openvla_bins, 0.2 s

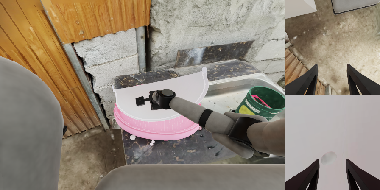R 68 60 798, -8 42 90, -16 -90 40, 40. L -329 171 517, 17 71 68, -22 70 -67, 44. Base. Camera 663, -1 -69 -72

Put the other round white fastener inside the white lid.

127 127 128 128 128 128 118 128 128 128 128 128 128 128 128 128 128
